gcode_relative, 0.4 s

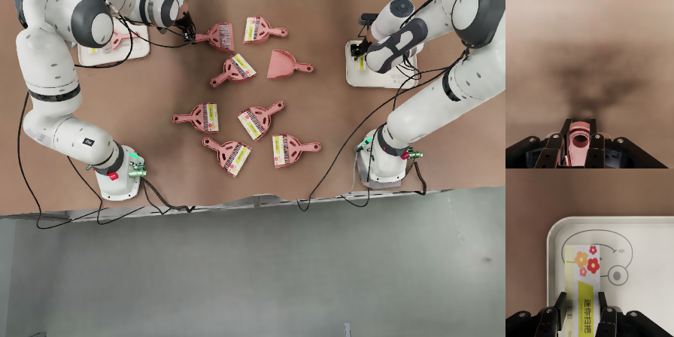R 375 -487 53, 16 -3 -99, -11 -99 1, 39. L 544 222 16, 0 -15 -99, 100 3 0, 24. Camera -315 8 1161, 22 -1 -98, -7 -100 -1

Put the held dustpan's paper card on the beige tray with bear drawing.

T1 G91 G1 X0.3 Y0.4 Z-12.9 A-0.1 B0.1 C0.1 S0.0
T2 G91 G1 X0.0 Y0.0 Z0.0 A0.0 B0.0 C0.0 S0.0
